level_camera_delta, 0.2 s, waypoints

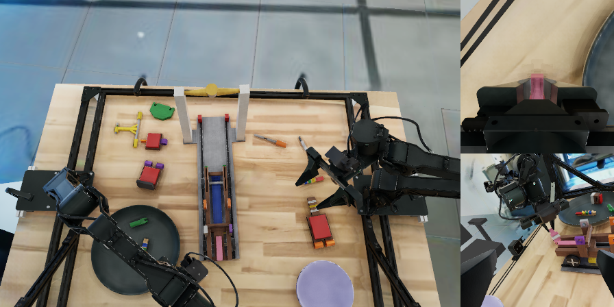R 210 799 246, -81 20 -54, -44 39 81, 79. L -113 1003 28, -1 100 -2, -70 1 71, 15. Camera 1037, 2 92 40, 100 -2 0

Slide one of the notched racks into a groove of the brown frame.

R500500500500500500501 L500506501500500500485
